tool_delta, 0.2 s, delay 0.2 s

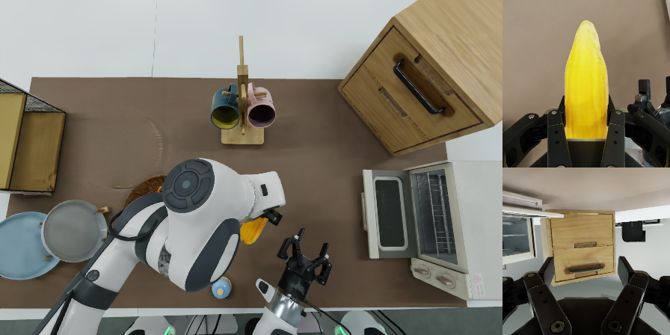R 186 617 -100, 50 25 83, -85 -5 53, 75. L 39 573 -18, 33 94 -11, 80 -34 -49, 46. Camera 758, 1 99 16, 100 -1 0

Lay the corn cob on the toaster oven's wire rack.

R480514462471493491501 L559551531490505474460
